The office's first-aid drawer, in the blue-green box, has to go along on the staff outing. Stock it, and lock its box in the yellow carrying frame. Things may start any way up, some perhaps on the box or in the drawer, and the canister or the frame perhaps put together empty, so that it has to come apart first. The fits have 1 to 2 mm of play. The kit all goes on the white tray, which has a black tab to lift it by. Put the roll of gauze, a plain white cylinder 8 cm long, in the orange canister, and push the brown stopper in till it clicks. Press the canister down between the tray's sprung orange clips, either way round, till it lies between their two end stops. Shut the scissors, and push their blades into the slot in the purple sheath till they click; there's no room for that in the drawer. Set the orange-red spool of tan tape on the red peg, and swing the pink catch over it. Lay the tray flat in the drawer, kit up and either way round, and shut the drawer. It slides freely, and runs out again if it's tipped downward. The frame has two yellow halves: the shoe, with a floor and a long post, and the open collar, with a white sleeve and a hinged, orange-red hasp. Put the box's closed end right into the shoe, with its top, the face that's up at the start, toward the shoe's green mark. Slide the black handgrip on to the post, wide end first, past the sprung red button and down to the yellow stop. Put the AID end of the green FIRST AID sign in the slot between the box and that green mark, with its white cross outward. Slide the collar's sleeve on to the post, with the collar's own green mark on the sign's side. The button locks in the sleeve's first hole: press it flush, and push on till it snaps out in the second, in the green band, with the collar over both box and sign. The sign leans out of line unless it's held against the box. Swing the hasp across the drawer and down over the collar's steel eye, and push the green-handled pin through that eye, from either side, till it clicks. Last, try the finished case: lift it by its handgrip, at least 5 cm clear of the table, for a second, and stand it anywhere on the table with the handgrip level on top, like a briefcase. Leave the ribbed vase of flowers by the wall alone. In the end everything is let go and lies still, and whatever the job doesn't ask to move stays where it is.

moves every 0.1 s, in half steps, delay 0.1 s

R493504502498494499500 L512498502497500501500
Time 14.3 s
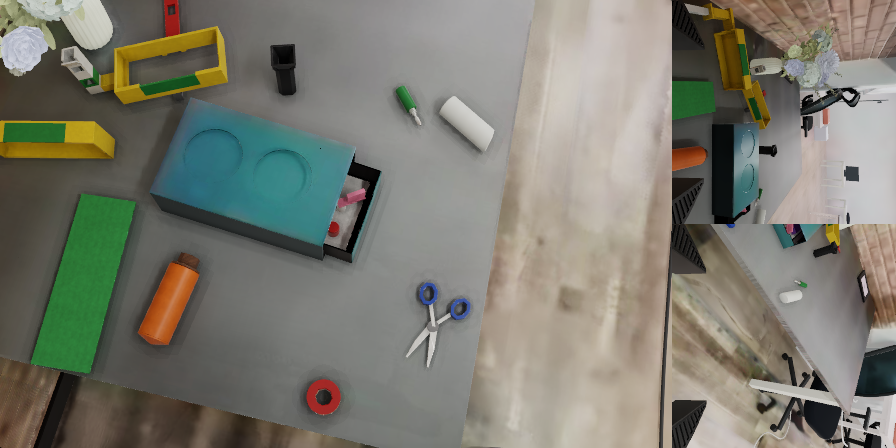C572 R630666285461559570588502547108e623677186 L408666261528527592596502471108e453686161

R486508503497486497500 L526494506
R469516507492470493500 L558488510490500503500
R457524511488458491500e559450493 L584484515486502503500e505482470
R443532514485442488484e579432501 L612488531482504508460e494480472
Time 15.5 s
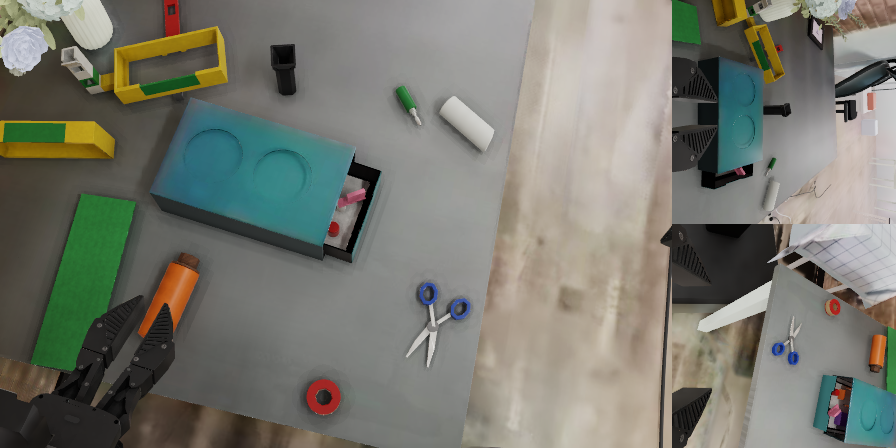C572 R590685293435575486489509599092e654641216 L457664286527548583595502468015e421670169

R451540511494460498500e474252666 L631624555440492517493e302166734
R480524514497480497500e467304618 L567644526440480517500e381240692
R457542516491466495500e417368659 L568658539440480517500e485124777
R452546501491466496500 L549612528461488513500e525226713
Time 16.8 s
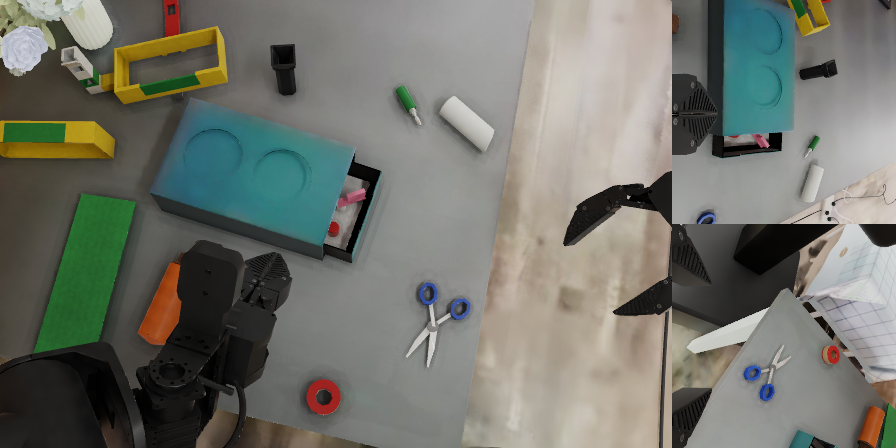C572 R574694295442572462456512589092e646608250 L482683301520573565595501470000e399600221

R517480457512524530500 L552548554488502504500
R502482468509520527500 L535530537492502503500
R474468468514510546500 L546542548488502504500
R480470445514502557500e484608402 L569564576481500505500
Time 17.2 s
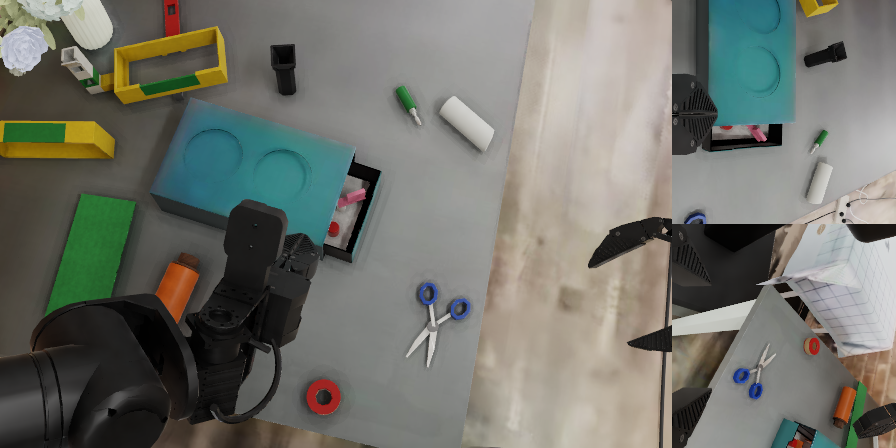C572 R577691287426562474466498594092e656632226 L490691309519579558595501469000e410595239

R456512453505470536500e476564517 L575564583485502505500
R428538474505440510500 L562554571488502504500e583530579
R399548512512422485500e402614657 L539538548490500503500
R373554539517414472500e367604693 L528522532494500500500
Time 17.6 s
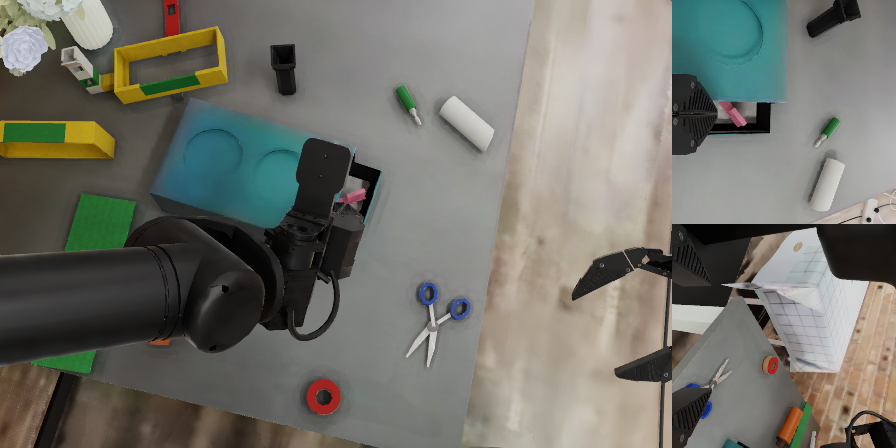C572 R570694279421547461450488586092e650649225 L503703323516586549595500468000e428596258

R358558574521416463500e349544729 L512510513
R354562600526422456500e331482748 L503502503
R377560611526438456500e333450720
R404554615524452460500e334436680
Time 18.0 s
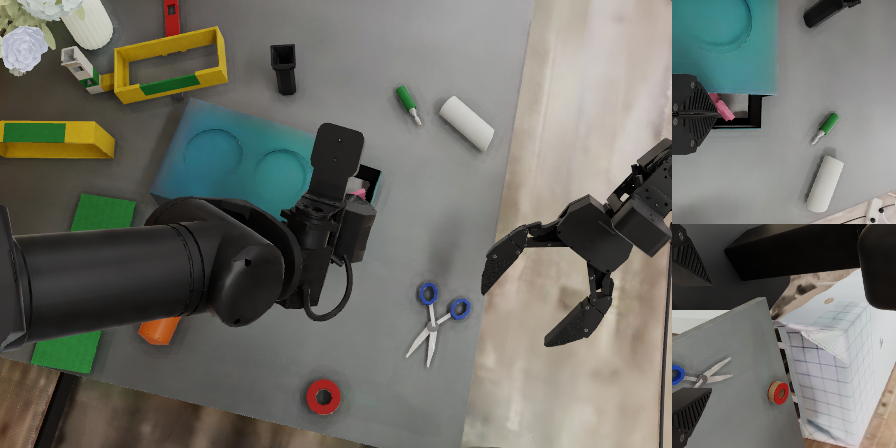C572 R550706287448561440421492560092e630659253 L505705326516587547595500468000e432598261

R444532590519472473500e376444615
R473510554510490487500
R494508521
R494502504
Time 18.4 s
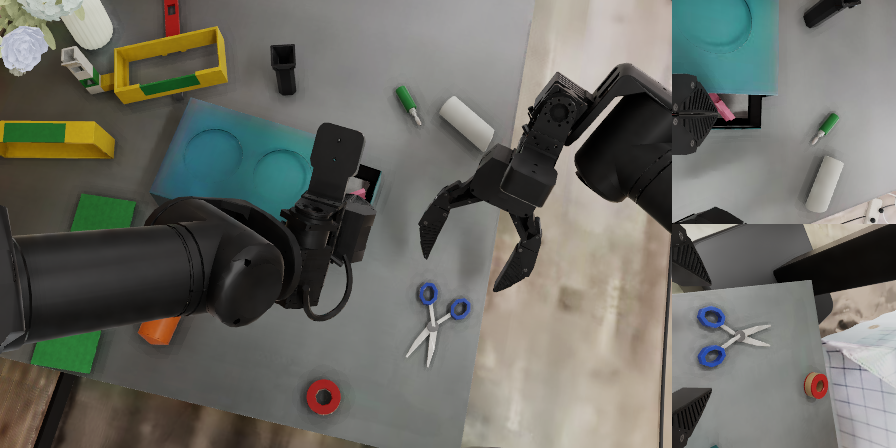C572 R539712302469573439411500546092e609651274 L505705326516587547595500468000e432598261

hold
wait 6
R498506493
R497514486
R494526476
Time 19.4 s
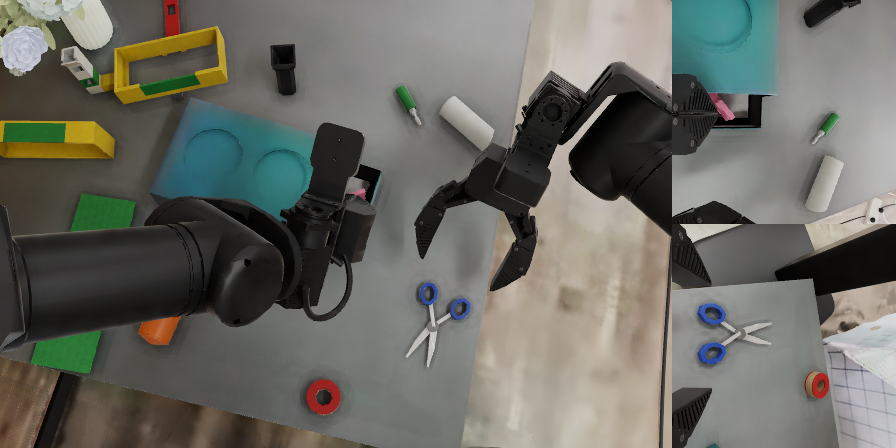C572 R538713301470573439411500545092e608651275 L505705326516587547595500468000e432598261

R494534470e516494498
R493534469e513490501
R497530475
R493522480
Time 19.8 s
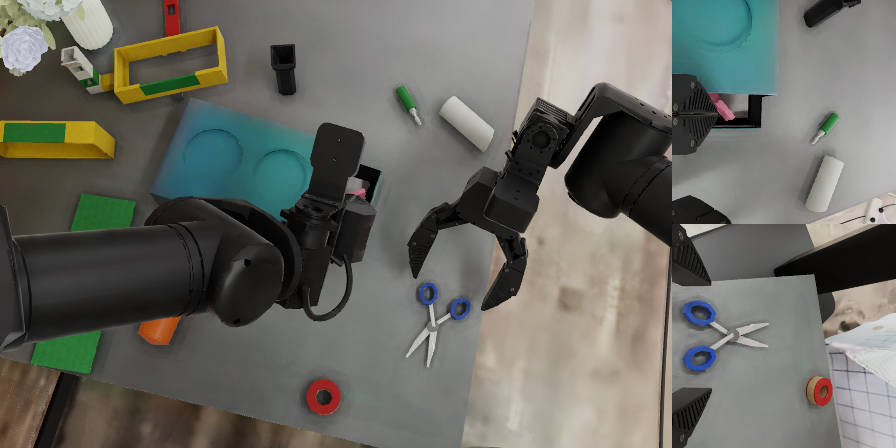C572 R536719296470573439411500545092e610651274 L505705326516587547595500468000e432598261

R495520481
R498514489500500500482 L506512502
R502506494500500500482e503484508 L509522504501498503500
R502500501500502500485e503478510 L507536505
